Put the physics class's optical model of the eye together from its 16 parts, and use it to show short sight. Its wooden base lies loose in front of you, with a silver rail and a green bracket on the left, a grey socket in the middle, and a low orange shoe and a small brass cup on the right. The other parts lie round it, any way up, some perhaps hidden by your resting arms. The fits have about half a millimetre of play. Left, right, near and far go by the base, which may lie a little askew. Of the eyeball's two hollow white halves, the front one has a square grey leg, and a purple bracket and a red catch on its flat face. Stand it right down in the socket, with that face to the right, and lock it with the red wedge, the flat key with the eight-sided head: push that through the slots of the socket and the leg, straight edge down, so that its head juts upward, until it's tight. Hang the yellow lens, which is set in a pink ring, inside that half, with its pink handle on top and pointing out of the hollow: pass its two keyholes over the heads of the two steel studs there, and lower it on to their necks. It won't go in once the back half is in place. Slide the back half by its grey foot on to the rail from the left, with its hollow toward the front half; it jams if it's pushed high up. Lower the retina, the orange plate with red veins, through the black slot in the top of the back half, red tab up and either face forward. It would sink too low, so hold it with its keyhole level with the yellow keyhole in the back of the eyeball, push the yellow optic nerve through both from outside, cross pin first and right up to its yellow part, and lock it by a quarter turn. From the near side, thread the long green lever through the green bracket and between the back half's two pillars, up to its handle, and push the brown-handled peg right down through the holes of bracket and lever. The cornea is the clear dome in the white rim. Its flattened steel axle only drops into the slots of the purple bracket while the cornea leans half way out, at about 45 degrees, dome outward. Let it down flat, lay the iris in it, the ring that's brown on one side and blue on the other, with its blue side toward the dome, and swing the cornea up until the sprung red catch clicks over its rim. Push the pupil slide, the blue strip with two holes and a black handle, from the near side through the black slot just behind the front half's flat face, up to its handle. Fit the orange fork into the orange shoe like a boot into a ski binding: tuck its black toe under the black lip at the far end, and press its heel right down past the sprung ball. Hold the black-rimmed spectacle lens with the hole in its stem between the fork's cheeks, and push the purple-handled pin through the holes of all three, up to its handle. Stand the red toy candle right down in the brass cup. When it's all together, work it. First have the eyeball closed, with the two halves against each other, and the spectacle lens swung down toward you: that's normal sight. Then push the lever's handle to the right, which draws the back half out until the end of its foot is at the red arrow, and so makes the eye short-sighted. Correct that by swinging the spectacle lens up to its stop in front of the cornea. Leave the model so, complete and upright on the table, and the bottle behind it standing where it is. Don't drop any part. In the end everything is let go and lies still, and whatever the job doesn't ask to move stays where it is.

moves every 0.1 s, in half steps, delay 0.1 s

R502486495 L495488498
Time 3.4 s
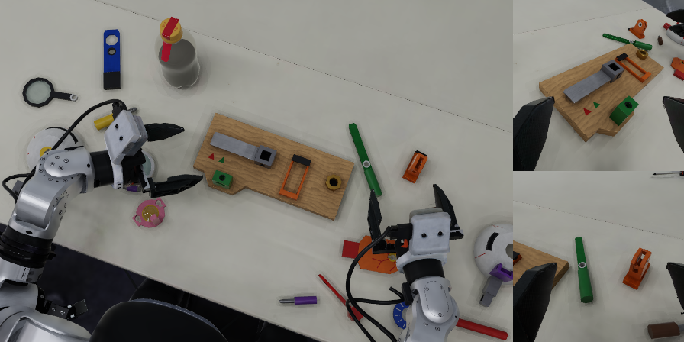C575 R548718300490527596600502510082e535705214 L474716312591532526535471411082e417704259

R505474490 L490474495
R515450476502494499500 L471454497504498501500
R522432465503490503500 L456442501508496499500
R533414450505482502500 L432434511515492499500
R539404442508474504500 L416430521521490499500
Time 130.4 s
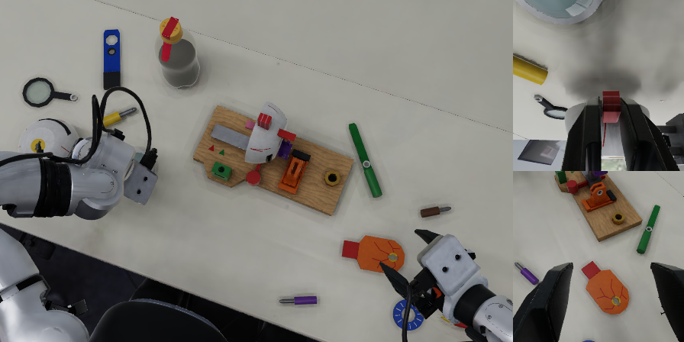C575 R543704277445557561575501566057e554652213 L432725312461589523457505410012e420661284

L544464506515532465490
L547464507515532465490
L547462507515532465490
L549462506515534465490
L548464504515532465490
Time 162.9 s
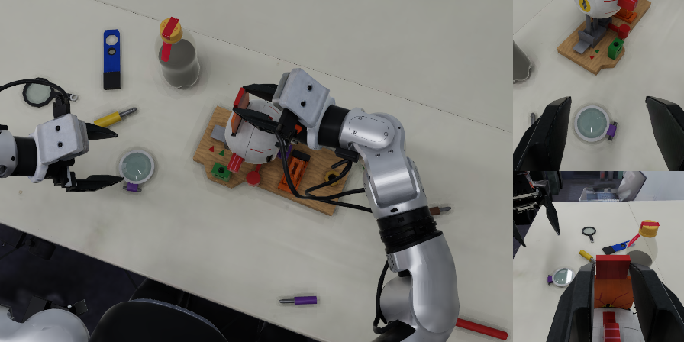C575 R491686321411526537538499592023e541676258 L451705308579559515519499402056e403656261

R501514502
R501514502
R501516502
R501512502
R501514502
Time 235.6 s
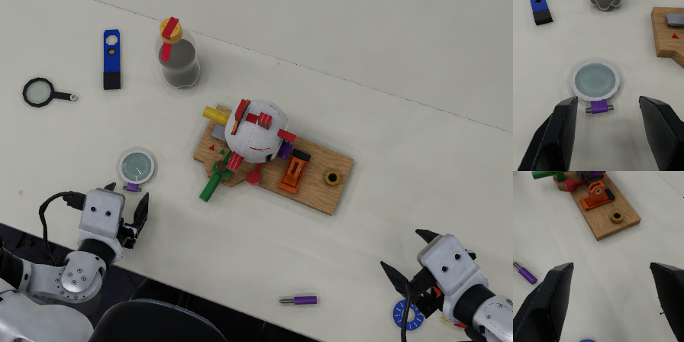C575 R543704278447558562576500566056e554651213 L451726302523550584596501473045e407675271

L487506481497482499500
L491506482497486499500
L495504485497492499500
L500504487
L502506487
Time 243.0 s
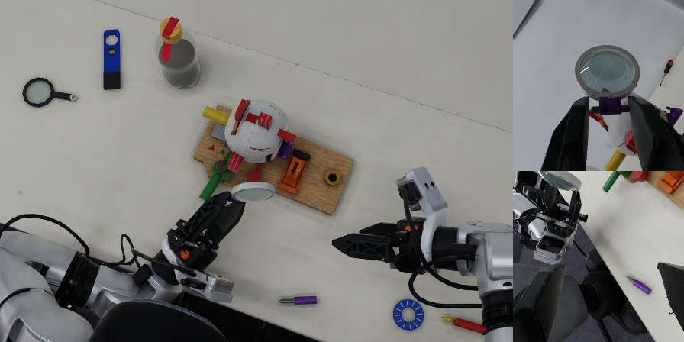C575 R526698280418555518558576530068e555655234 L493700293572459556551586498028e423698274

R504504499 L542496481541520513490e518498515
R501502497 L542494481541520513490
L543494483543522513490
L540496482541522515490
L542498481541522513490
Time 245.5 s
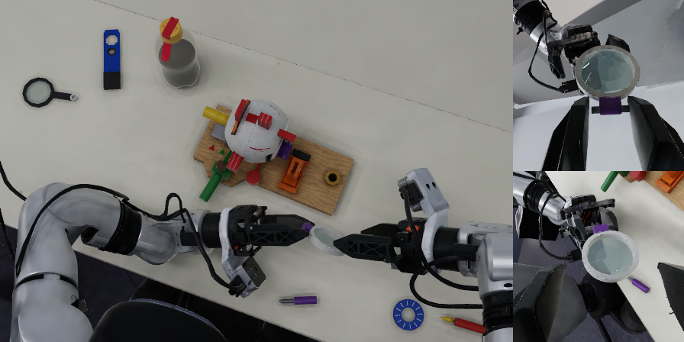C575 R526698279418555518558576529068e556655234 L515703284594467495531583547028e437691286

hold
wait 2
R489510500
R480516498499500503500
R476514498
R475508502
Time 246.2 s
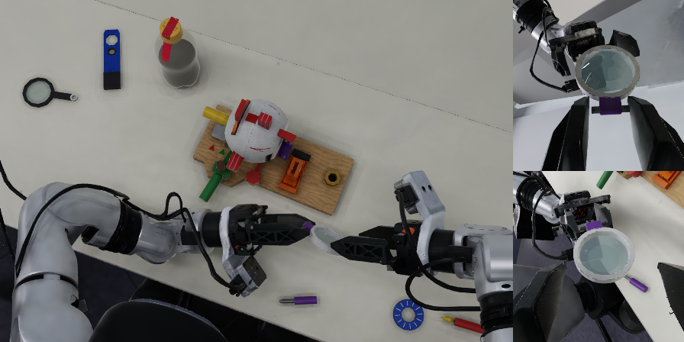C575 R524701279419556518558576528068e556656234 L515702284594467495531582547028e437690286

R478506504
R478506504
R478506504
R482504504
R482504504
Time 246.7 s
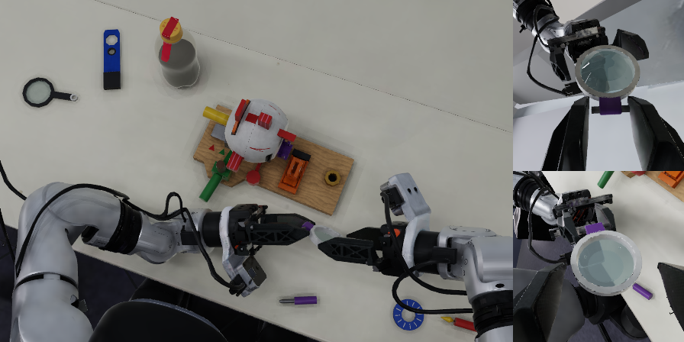C575 R521703279419556518558576528068e556657234 L515703284594467495531582547028e437690286

R483504506
R484502503
R489498504501498504494e503514501
R494496502501498504494e502512499
R497496503
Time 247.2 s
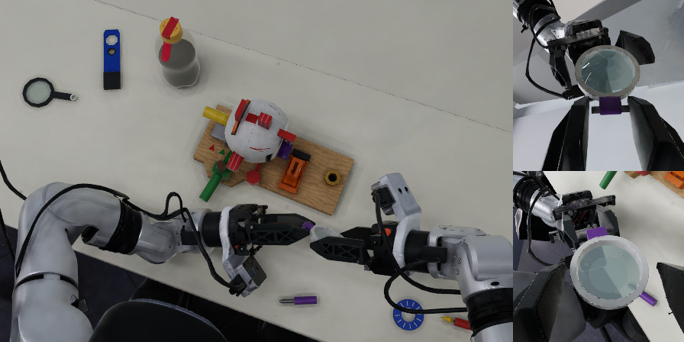C575 R518704279418554517557578528063e556658235 L515703284594467495531582547028e437690286

R499494504
R499496503
hold
R501498502502500499460
R501498502500500500460
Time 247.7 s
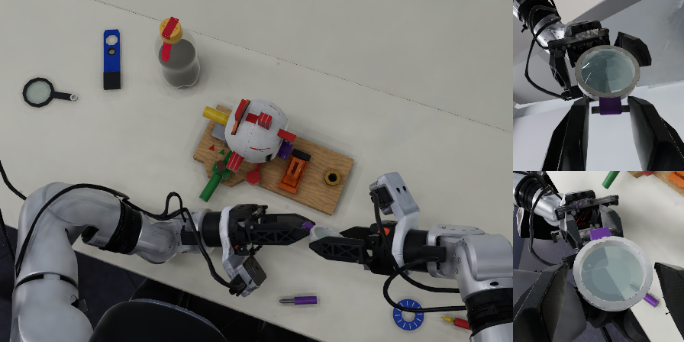C575 R518704279418554517557577529054e556659235 L515703284594467495531582547028e437690286

R501500502500500500460
R501500502500500500460
R500500500500502500460
hold
hold
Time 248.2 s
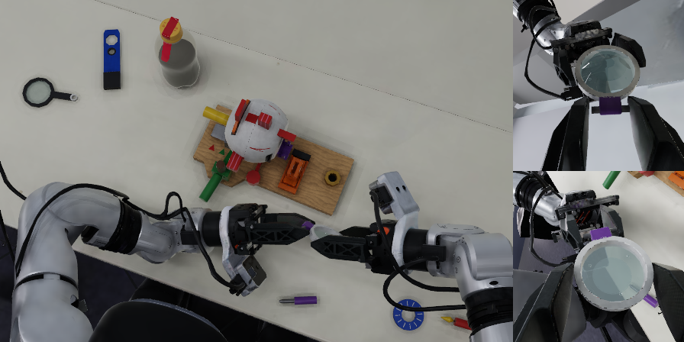C575 R518704280418554517557577529053e556659235 L515702284594467495531582548028e437690286

hold
hold
L502500499498500501514
L500500500498500501513
L500500500500500500511
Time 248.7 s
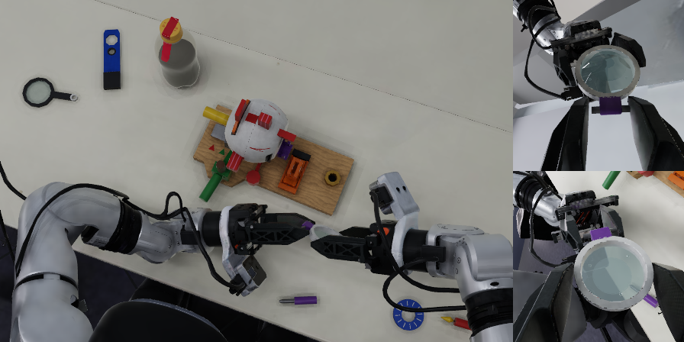C575 R519704280418555518558576529053e556659235 L515702284594467495531582547038e437690286

hold
hold
hold
hold
L488506502
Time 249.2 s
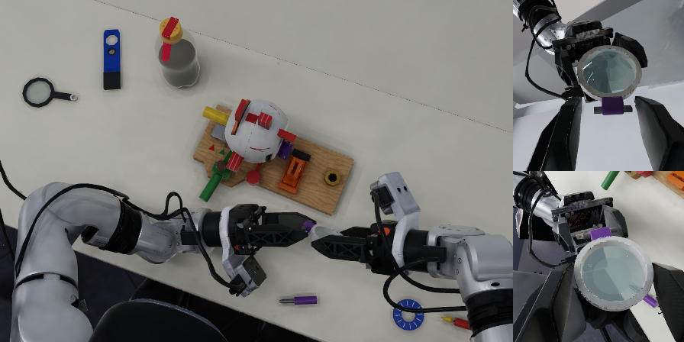C575 R519704280418554518557577529053e556659235 L515702284594467495532582547039e436690286

L473510503
L457514504496500499500
L448514503492500501500
R499502509504494492490 L451502506479500501500
R498504518509490484490 L455490511467498503500
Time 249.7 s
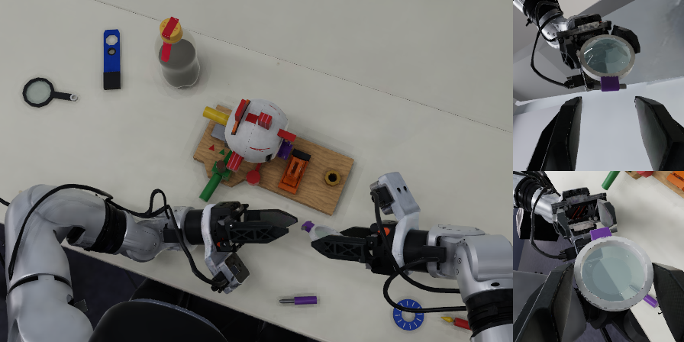C575 R518704280418554517557576531053e556658236 L505704286594467498531585543039e430688285

R500506530513486472490 L463480515457496504500
R502510535517484464490 L465474516455496503500
R501510540518482462490 L468472518455496503500
R504510541520482459490 L466472518453496504500
R506510542520482459490e485502535 L466472518453496504500
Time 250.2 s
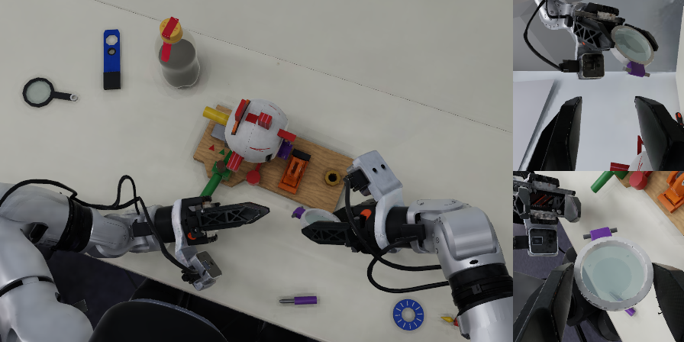C575 R516705287428568514566560545053e554658242 L498699290595471510526594520039e422681283

R506510542520482459490e485502535 L465472516452496502500
R508508546521482459490 L467474516452496502500
R508506546521484459490 L467474516453496504500
R506504547522484460490 L468474518453496504507
R508506546520484459490 L466474518450496503507
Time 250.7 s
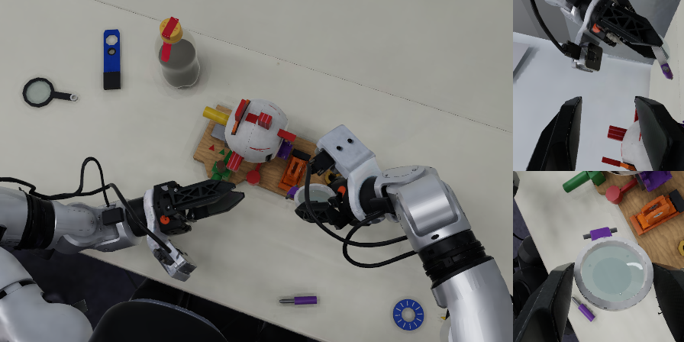C575 R515707296448584516570532564053e549657251 L489692296595481524522597488043e413670278

R511508545520482459490 L465476516450496503507
R511508545521482459490 L465476516450494503500
R512508547521484459490 L467476516450494503506
R509504550523482458490 L467476516450496503500
R509504550523482458490 L466484518452496502505
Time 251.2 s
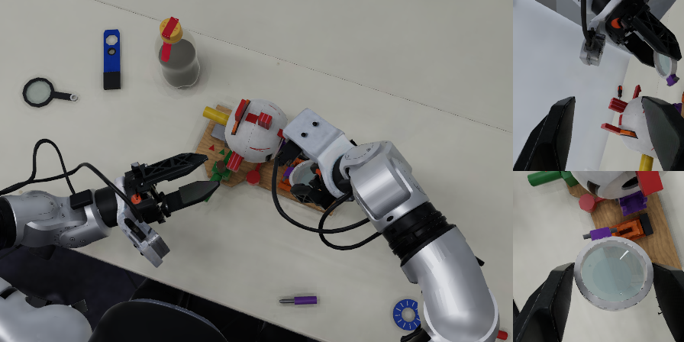C575 R513709303466592519565508575053e544656257 L482687300595493532520590461051e407662272

R513502550523484458490 L464492519452494502500
R508502548521486463490 L463502521452494502500
R504500547520486466490 L461506522452492502500
R499500539517492475490 L462510524452492502500
R496498531513496483490 L460508525454492501500
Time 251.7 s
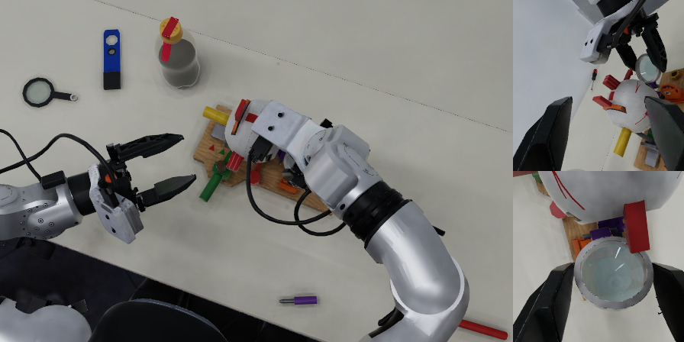C575 R511711311483595527555486583053e537656262 L475687303593508535519573434054e404658265

R501494521509500490490 L461508527454492501500
R503492516506500494490 L459508527454490501500
R503490514507498495490 L459506527454490501500
R503490514507498495490 L458506525454490501500
R503490514507498495490 L459506527455490503500
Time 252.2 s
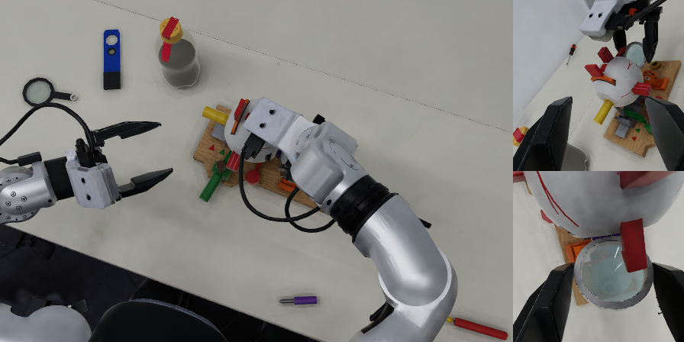C575 R511712312486595527555485582053e535656264 L468689307592522533519547414054e403656261

R505490513507498495490 L457506528455490503500
R502490512507498495490 L457506528455490503500
R501492508 L459506527458490502500
R500494506 L469502521471490502500
R499498503 L472502518475492500500
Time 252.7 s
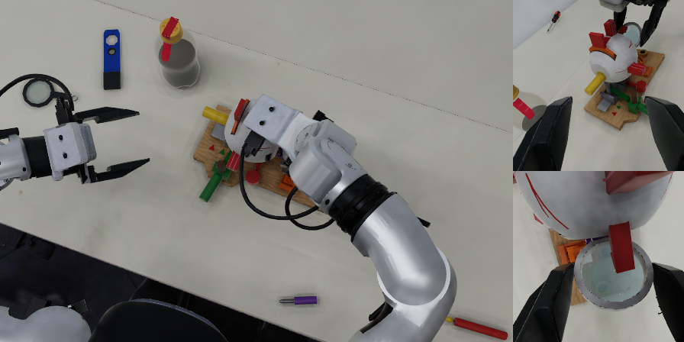C575 R512711313488595530554481582053e535656264 L460692311589536528522519404054e403656260

L477500514477494502500
L476500517479492501500
L480500516481494500500
L482500515481494500500
L482498515483494500500
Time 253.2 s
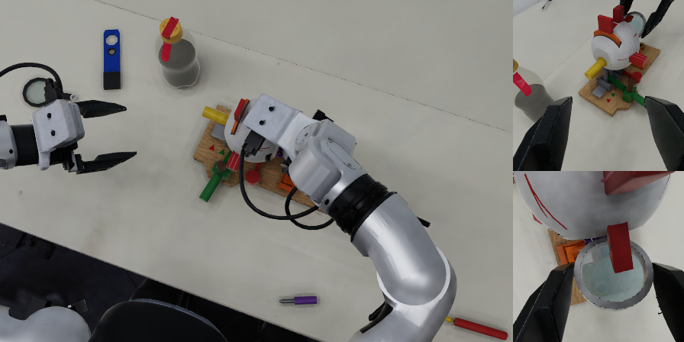C575 R512711313488595530554481582053e535656264 L456692313588542525525506403054e403656260

L482498515483494500500
L485498512487496500500
L491496510493496498500
L494494506
L498494507
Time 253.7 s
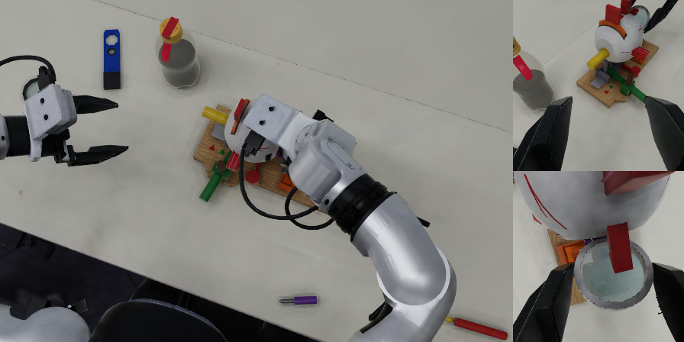C575 R512711313488595530554481582053e535656264 L454693314587544523527498404054e403656262

L498494505
L498494505
L498496505
L497500503
hold
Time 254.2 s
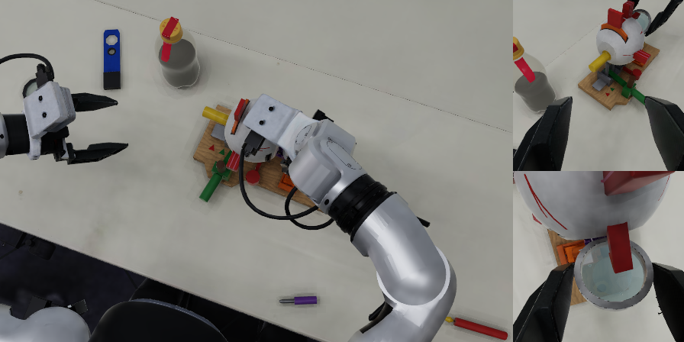C575 R512711313488595530554481582053e535656264 L454692315587544524528498404054e403656262

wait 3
R500502500498502501490
R501504502
R501506502497502503490
R500506500
R499508498
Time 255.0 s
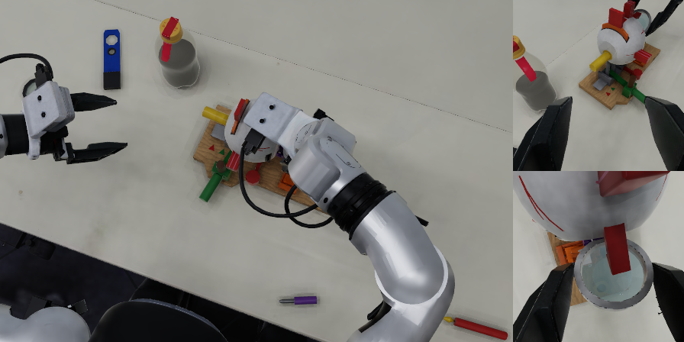C575 R512711314488595530555482581053e534656264 L454692315587543524528498404054e403656262

R499510498
R499516498
R499520498
R499522496
R498524494
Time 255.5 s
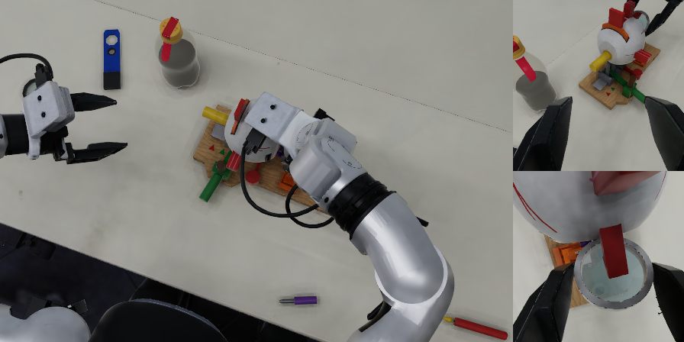C575 R512712314488594531555480581053e534656264 L454692315587543524528498404054e403656262

R497520492
R500500500500500500490
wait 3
R499498496496498501490
R499496496494496500490
R499496492494498500490
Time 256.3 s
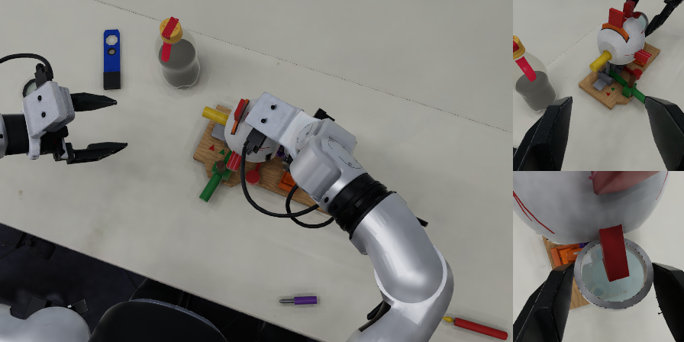C575 R512712315488594531554480582053e534657264 L454692315587543524528498404054e403656262

R498498488
R498500488
R499502490
R499504492
R499506492495502504490
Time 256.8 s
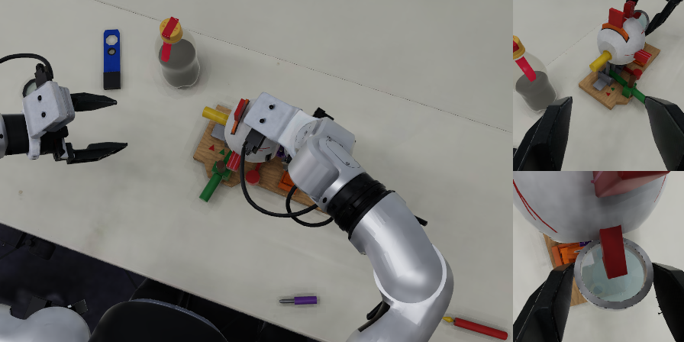C575 R512711314489595531553480582053e534656264 L454692315587543524528498404054e404656262

R499512492495502504490
R499516490
R499522490
R499524490494500502490
R499520490494502502490
R500500500500500500490
hold
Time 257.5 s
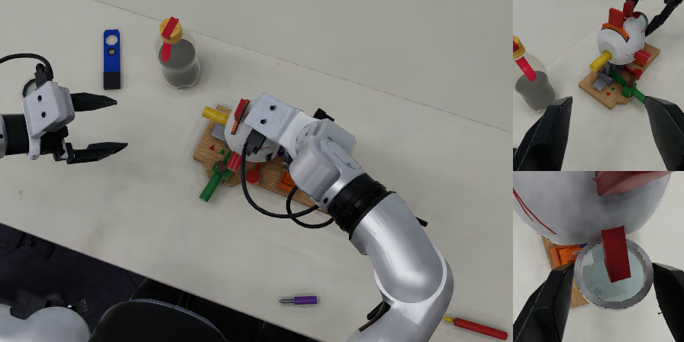C575 R513712315489594532554479582053e534657264 L454692315587543524528498404054e404656262

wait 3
R499500496496500501490
R499498496493502505490
R497498492494502502490
R496498489
R496498489
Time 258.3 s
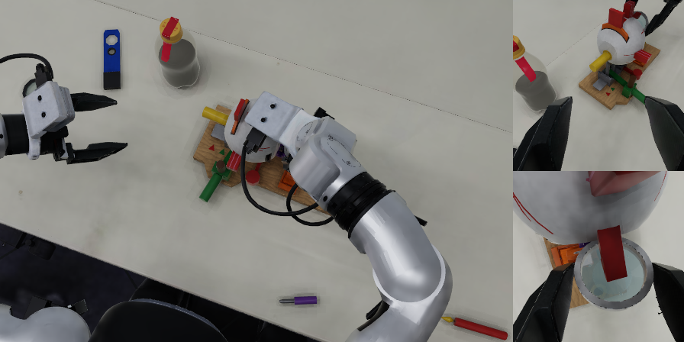C575 R512712315489595531554480582053e534656265 L454692315587543524528498404054e404656262

R499500490
R500500494
R500502494
R500504494
R500506494
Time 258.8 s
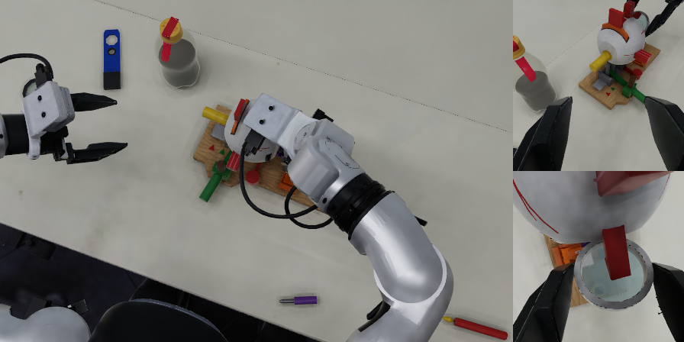C575 R512712314489594531554480582053e534656264 L454692315587543524528498404054e404656262

R502506493
R504508492
R501508491
R500508494
R498506494
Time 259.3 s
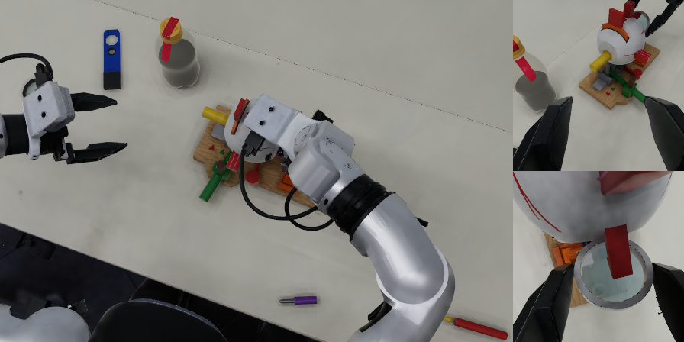C575 R512712314489594531554479582053e534656264 L454692315587543524528498404054e404656262

R497506497
R497508497
R497506499
R500506500
R502506499
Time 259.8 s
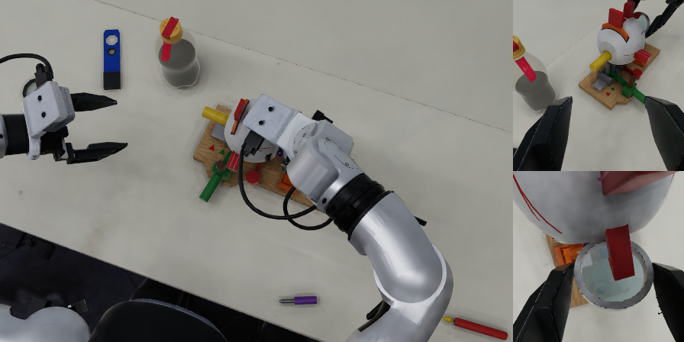C575 R512712314489595530555481581053e534657264 L454692315587543524528498404054e404656262

R503506497
R503504497
R502504495
R502504493
R502508495
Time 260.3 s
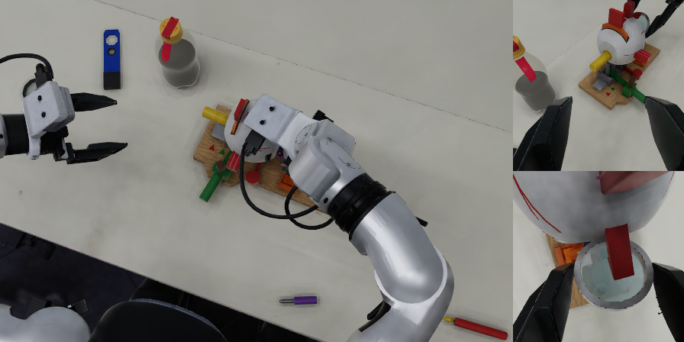C575 R512712314489595531554480582053e534657264 L454692315587543524528498404054e404656262

R501512497
R501512497
R501510496
R499510496
R498510494
R499510496
R498510494
R500510494
R500510494
R501510496
R501510496
R499506496
R499502496495500504490
R499498496495500504490
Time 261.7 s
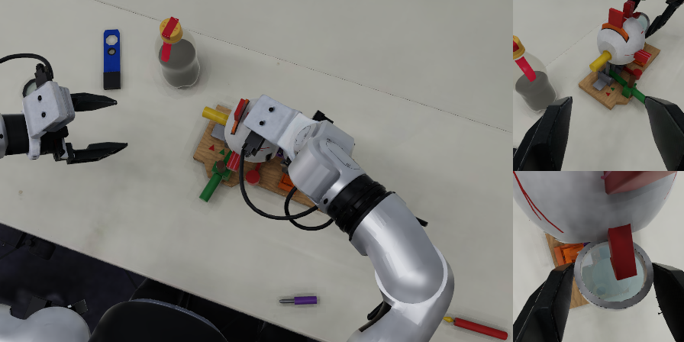C575 R512712314488595530554481582053e534656264 L454692315587543524528498404054e404656262

R499494498495500504490
R500494500
R501496502
hold
hold
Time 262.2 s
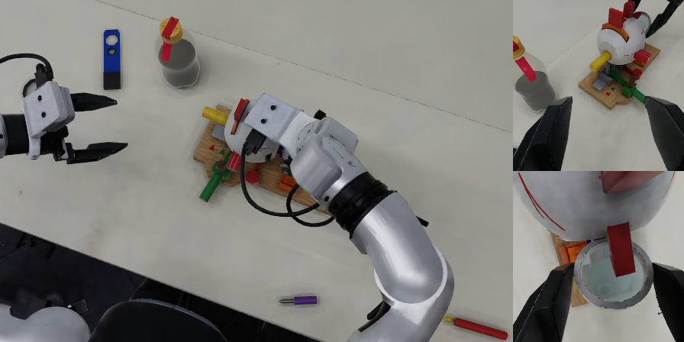C575 R512712313486595528555484582053e534656264 L454692315587543524528498404054e403656262

hold
hold
L519514489506498504500
L537530479510494509500
L553542464515492512500
